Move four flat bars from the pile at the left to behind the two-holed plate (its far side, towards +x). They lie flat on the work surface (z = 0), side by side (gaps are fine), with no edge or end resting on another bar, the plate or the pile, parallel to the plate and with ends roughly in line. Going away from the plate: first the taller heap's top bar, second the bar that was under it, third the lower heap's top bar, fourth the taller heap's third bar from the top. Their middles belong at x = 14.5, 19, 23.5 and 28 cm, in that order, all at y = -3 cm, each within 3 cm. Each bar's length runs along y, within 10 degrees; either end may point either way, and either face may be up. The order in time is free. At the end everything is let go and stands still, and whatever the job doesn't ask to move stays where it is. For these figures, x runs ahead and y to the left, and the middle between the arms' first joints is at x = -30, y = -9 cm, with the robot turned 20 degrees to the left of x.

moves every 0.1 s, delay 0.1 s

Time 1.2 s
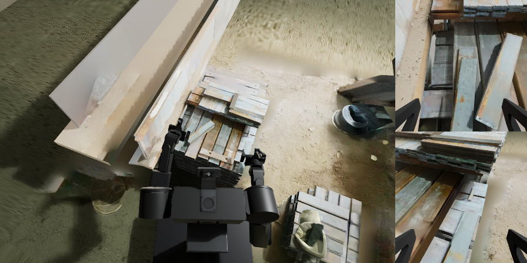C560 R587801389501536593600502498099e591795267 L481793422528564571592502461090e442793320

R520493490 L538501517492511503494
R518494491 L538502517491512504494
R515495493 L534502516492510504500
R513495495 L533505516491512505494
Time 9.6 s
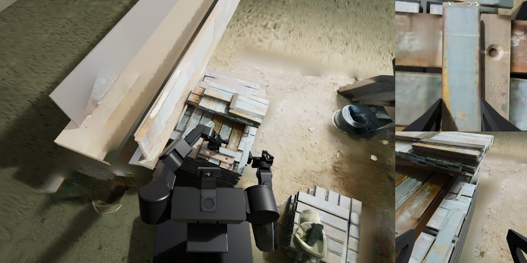C560 R596797384502536593600501497099e597791262 L539818397543589483469497405042e460764363

L510494502502504498490e504485510
L505495505503503499490
L503497506502501499490
L504497504
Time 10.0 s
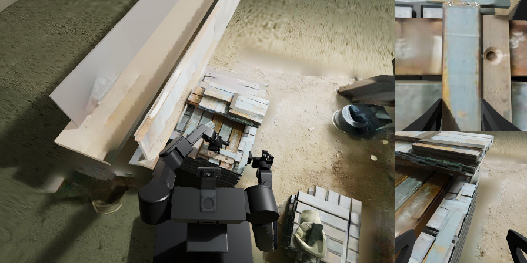C560 R596797384502536593600501497099e597791262 L541820396543588482465498406042e461762365

L504497504
L505495504e502491506
L505495503e502491506
L503494504
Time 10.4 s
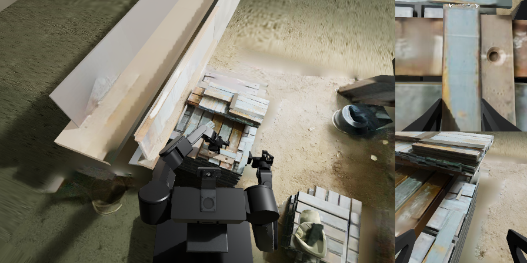C560 R596797384502536593600501497099e597791262 L541821396543588482464498407042e461761365

L503494503
L503494503
L503494503
L503494503
L503494503
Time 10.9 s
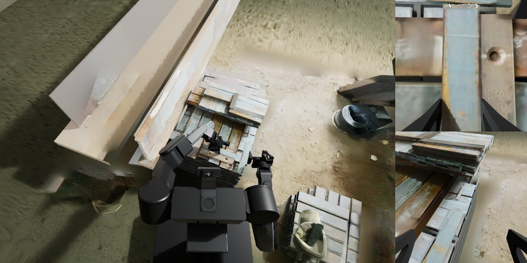C560 R596797384502536593600501497099e597791262 L541821396543589482464499407042e462760366

L502495502
L502496502
L501496502
L501497501
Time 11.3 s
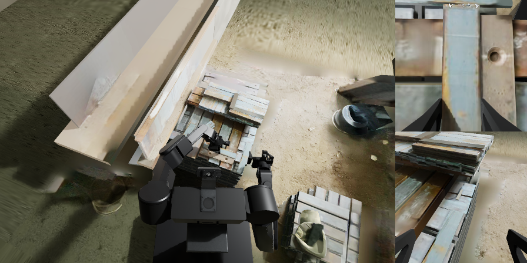C560 R596797384502536593600501497099e597791262 L541820396543588482464499407042e462759366

hold
hold
hold
L500502501
L500505502
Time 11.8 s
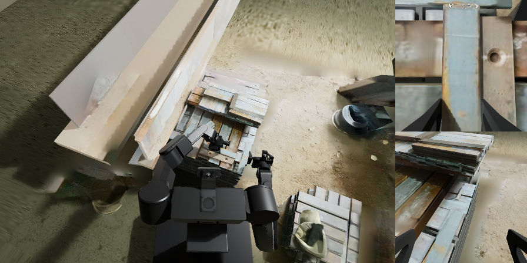C560 R596797384502536593600501497099e597791262 L542819396545588482464499407042e462759366

L498507503
L498508502
L500507500
L500505499
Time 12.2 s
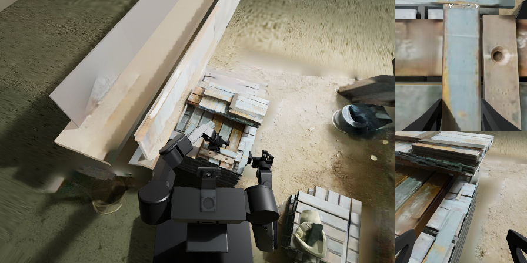C560 R596797384502536593600501497099e597791262 L541821397545588483464500407042e462759367

L502503498
L502503498e503496503
L502503498500501501514e503496503
L500502499500501502510
